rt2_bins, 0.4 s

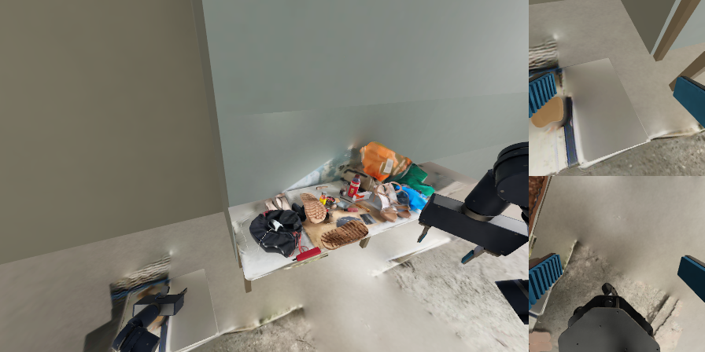R 471 -503 315, 12 -12 -98, -69 -72 0, 92. L 572 415 -137, 74 0 -68, 2 -100 3, 91. Base. Camera 145 1 758, 85 0 -53, 0 -100 0

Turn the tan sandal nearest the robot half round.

0 128 128 128 128 128 128 1 128 128 128 128 128 128 2 142 121 134
